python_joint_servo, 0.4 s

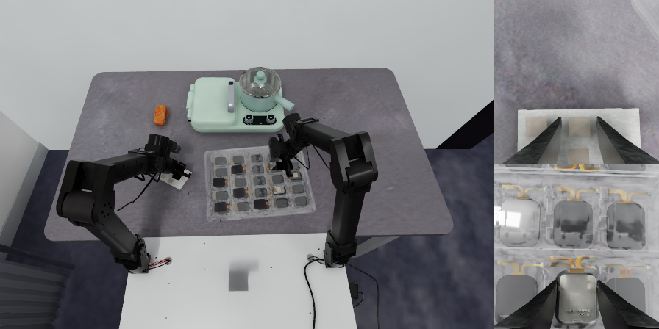R joints 16 113 73 -44 -24 -79, 339 -139 22, -4 42 -91, 100 9 0, 34. L joints -10 94 44 -14 7 17, 332 221 15, 37 -20 -91, -48 -87 0, 29. Camera -145 -11 916, 48 -3 -88, -3 -100 2
right.servo_j([0.279, 1.974, 1.273, -0.768, -0.424, -1.378])
right.gripper.move(0.034)
left.servo_j([-0.167, 1.638, 0.764, -0.244, 0.128, 0.298])
left.gripper.move(0.029)

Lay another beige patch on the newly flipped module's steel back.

right.servo_j([0.278, 1.973, 1.272, -0.766, -0.424, -1.379])
right.gripper.move(0.049)
left.servo_j([-0.168, 1.637, 0.763, -0.242, 0.124, 0.297])
left.gripper.move(0.010)
